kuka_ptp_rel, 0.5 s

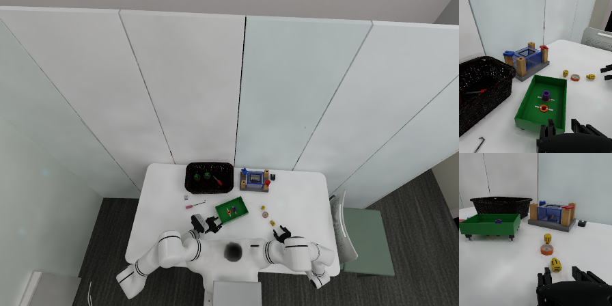R joints 8 100 -61 39 -67 -98 -2, 188 -271 34, 79 48 -38, 51 -86 0, 37. L joints 24 -86 -37 -117 -32 13 201, 202 77 112, 52 -60 -61, -76 -66 0, 29. Camera -141 22 1462, 50 1 -86, 3 -100 1

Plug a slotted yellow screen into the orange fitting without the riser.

R: PTP_REL {A1 -7.81, A2 -7.42, A3 34.42, A4 0.06, A5 -34.56, A6 12.98, A7 -1.30}
R: GRIP(38.1)
L: GRIP(28.4)
